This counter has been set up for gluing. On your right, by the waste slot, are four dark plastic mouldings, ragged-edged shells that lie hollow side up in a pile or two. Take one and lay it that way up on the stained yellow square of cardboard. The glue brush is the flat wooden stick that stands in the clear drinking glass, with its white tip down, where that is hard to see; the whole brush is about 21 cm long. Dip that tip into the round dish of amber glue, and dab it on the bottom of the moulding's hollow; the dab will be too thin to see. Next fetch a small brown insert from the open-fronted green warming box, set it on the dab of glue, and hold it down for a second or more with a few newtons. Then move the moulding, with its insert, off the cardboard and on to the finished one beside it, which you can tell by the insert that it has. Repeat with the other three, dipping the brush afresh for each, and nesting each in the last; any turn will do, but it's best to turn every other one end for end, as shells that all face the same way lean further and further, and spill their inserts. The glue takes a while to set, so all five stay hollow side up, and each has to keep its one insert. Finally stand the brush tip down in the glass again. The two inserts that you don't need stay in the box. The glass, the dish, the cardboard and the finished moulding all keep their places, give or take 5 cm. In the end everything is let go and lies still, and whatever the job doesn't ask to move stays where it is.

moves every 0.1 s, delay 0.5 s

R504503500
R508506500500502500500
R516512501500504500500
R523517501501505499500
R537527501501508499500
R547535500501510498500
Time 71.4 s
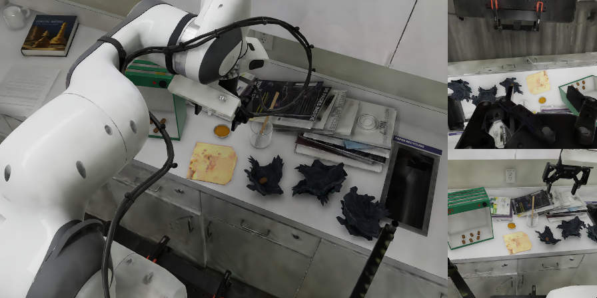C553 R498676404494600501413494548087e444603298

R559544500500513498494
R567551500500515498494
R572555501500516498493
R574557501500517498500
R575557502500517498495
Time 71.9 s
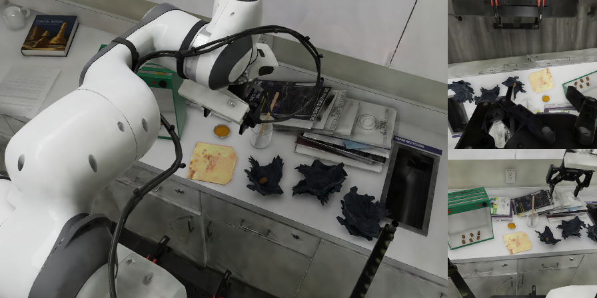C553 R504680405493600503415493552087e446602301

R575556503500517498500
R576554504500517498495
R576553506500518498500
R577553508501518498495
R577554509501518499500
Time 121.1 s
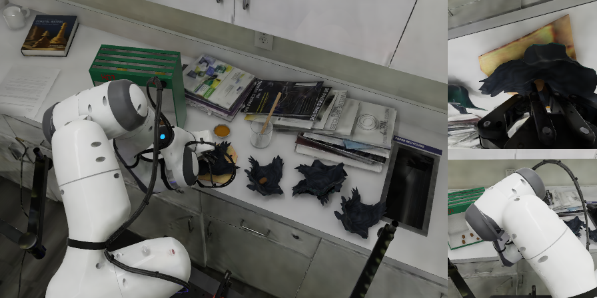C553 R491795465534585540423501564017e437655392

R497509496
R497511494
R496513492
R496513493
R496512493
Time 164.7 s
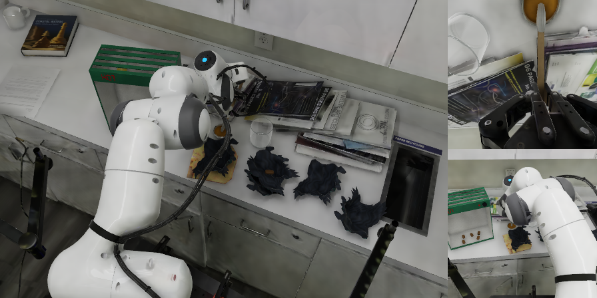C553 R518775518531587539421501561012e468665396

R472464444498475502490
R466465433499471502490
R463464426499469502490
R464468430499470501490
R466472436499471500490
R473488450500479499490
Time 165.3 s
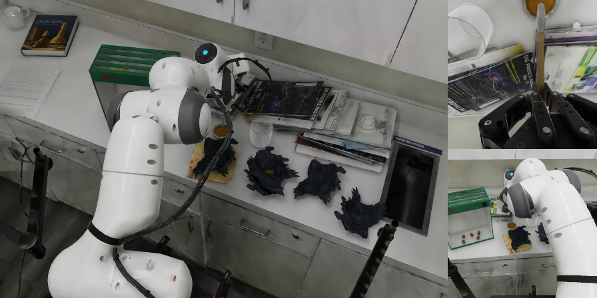C553 R516764516529586542416501554012e470656392

R480502462501486499490
R486517475502492499490
R488526486502494499490
R493523493502496499490
R497519498502496498490
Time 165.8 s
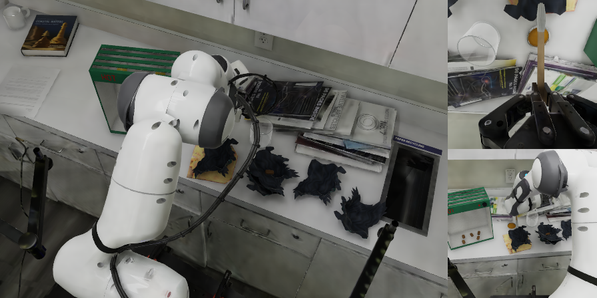C553 R507758498512587547403499525012e480638381

R500509501503497498490
R501500504503497498490
R502494505503497497490
R502491506503497497490
R502491505503497497490
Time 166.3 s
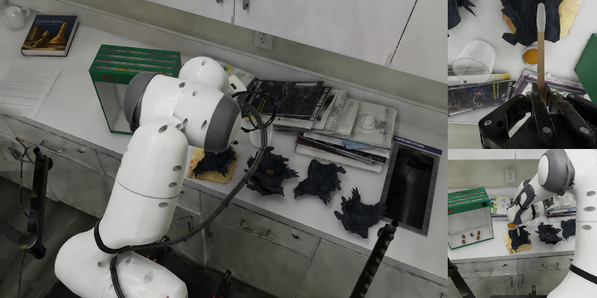C553 R503767490507588547402498518012e483637379

R501492505503497498490
R501494503502498498490
R501495501
R501497500
R500498499
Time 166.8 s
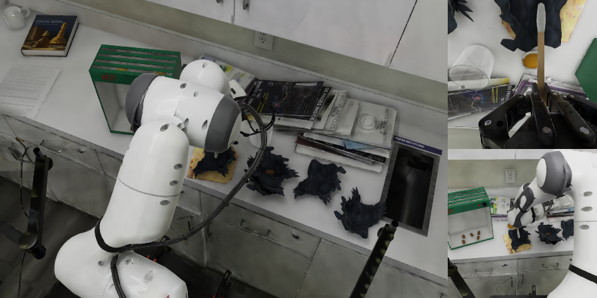C553 R502770489507588547402498518012e483639380

R500498499
R500498499
R500498498
R500498498
R499499498
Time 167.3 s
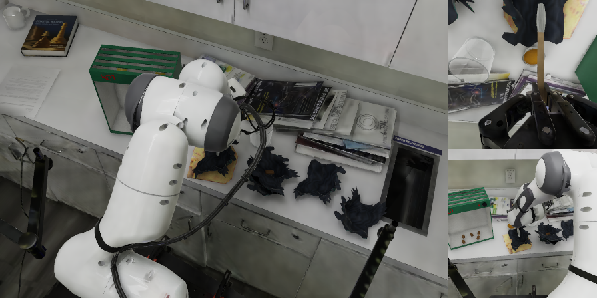C553 R503768491508587549401500515012e483639381

R499499498
R499500498
R499500497
R500500497
R500501497
R500500498
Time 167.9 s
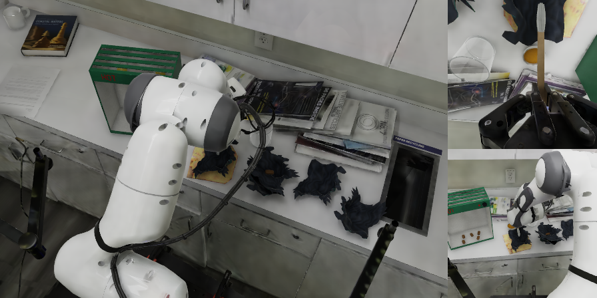C553 R503768491508587549401500516012e482639381

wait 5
R501507503
R502513506
R503518507
R503522509
R503524510
R502525511
R502524512
R502523513
R502518514
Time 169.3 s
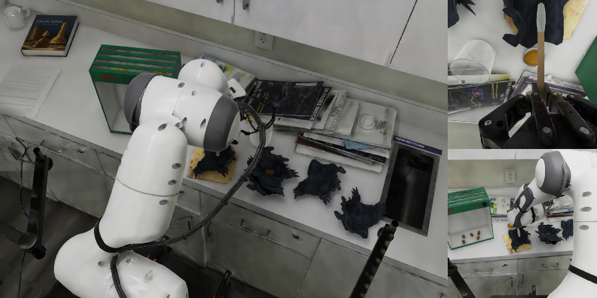C553 R503769490508587548401500516012e482639381

R502514513
R502513512
R501512511
R501503511
R501494511
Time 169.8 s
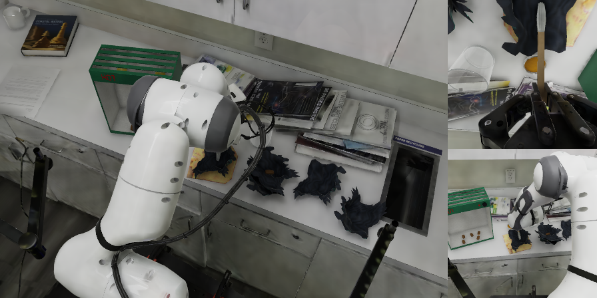C553 R503774489508588547401500516012e483643383

R501478510
R501463508
R502453506
R504448503
R516456501500502501490
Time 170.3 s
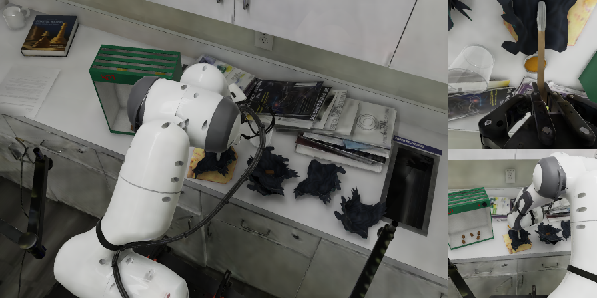C553 R503775490508588547401500516012e483643383

R526465501500504501490
R543472506500507501490
R556476513501509500490
R567474522502511500490
R573473528503512500490
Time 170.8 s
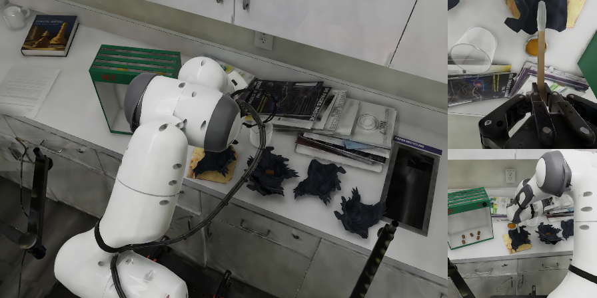C553 R505762495509586550401501516012e483639380

R569477529503511500490
R564483529503510500490
R550495526503508500490
R540504523502506501490
R526515517502504501490
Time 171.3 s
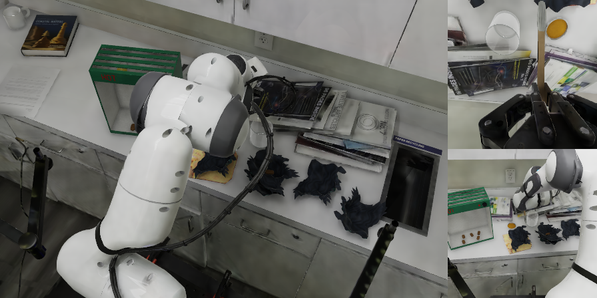C553 R524750498515585551404501527012e487636376

R516521513
R510519509
R507513508
R507506507
R506503507
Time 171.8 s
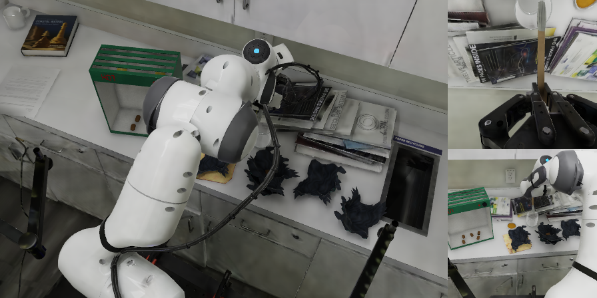C553 R543743504522583552407501537012e491640377

R505502506
R505503505
R504504504
R503503503
R502502502
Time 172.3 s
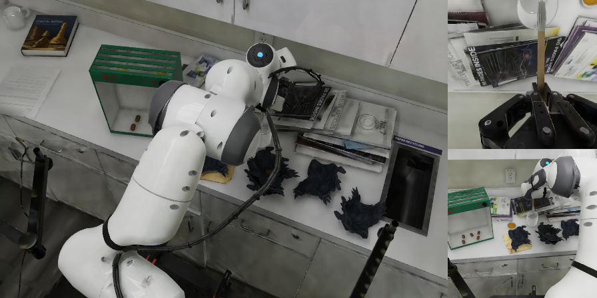C553 R545747506522583551408500538012e493645379

hold
hold
hold
hold
hold
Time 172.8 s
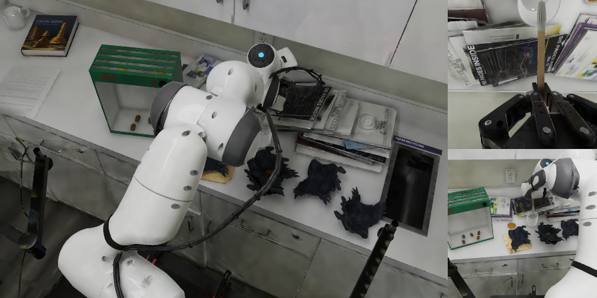C553 R547748507522583552408500539012e493646379

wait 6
R499507498
R499515498501500499490
R499528497503500499490
R499539496504500498490
R499545495503500498490
R500546494
R499542495
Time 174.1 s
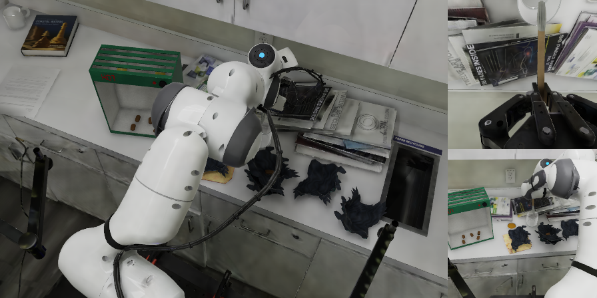C553 R547748507522582552408500539012e494647380

R499538496
R500529498
R501522500
R502512503
R503505504
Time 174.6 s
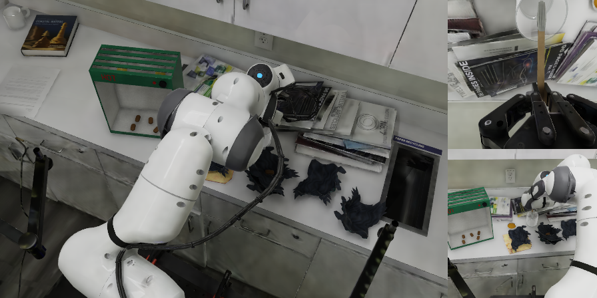C553 R546760506522581555408498539012e495653382

R503501505500500497523
R503500505500500497523
R503501504500500498522
R503501504500500498514
R502502503500500498505
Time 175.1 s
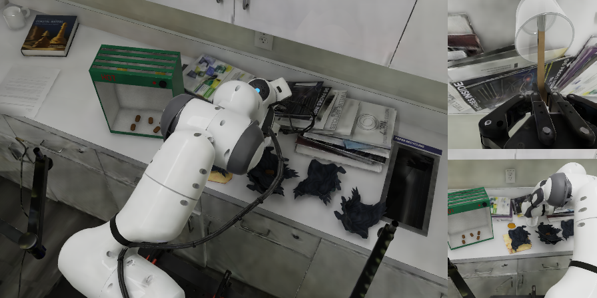C553 R545772503521581555408498539012e496659383

R502502502
R500502501
hold
hold
hold
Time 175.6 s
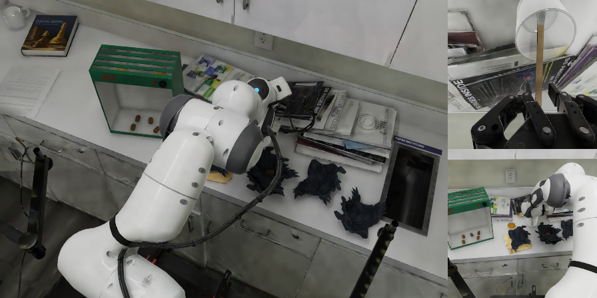C553 R545771504522580555408499539035e495660384

hold
hold
R499493496
R497488492
R494477485
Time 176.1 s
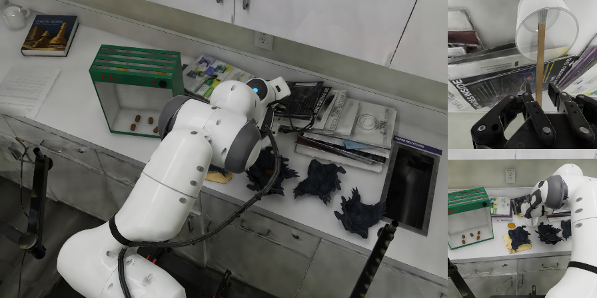C553 R545772504523580555408500539035e494660385

R491468477
R489461473
R489457471
R490462473497500502500
R491470476497500502500
R491482479497500502500
R490491482496500502500
R490496485496500502500
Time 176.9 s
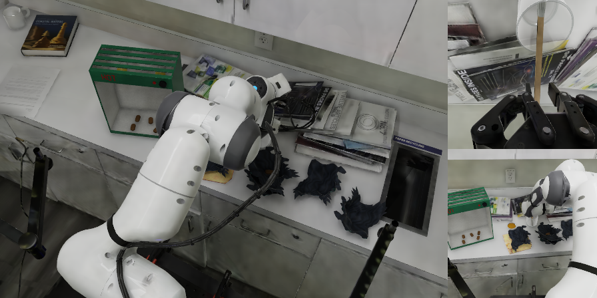C553 R545765503524578557408500539035e494655383

R491498487497500502500
R492497488497500502500
R492497488497500502500
R493496490497500502500
R495497492
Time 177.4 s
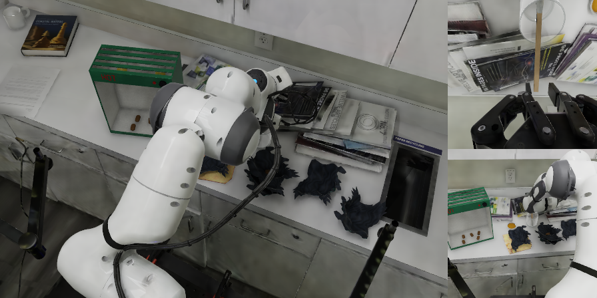C553 R545756500525578557408501539035e492647380

R497498495
R499499498
R501501499
R502502501
R502502502
